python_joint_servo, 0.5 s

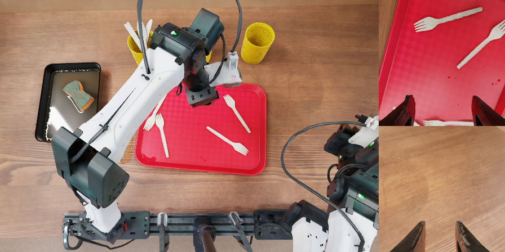R joints -31 37 22 -15 -4 -2, 232 -378 162, 76 -40 -51, -47 -88 -1, 26. L joints -34 113 109 -74 12 42, 325 -15 188, 4 -29 -96, -98 -22 2, 51. Camera 55 30 790, 29 0 -96, -2 -100 -1
right.servo_j([-0.540, 0.651, 0.377, -0.269, -0.062, -0.037])
right.gripper.move(0.026)
left.servo_j([-0.600, 1.964, 1.898, -1.298, 0.202, 0.726])
left.gripper.move(0.051)

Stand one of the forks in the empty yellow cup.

left.servo_j([-0.815, 2.106, 2.011, -1.410, 0.116, 0.984])
